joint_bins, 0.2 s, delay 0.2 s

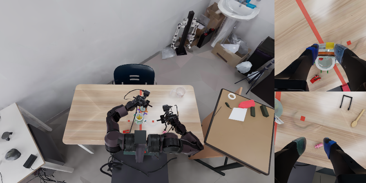R joints 1 55 -16 123 50 -22 -64, 259 -188 184, 41 10 -91, 25 -97 0, 30. L joints -66 -10 68 73 -53 26 72, 377 -24 198, 35 -18 -92, -48 -88 -1, 28. Camera -195 22 1337, 51 1 -86, 2 -100 0

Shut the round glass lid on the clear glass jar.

128 128 128 128 128 128 128 84 128 128 128 128 129 130 128 64
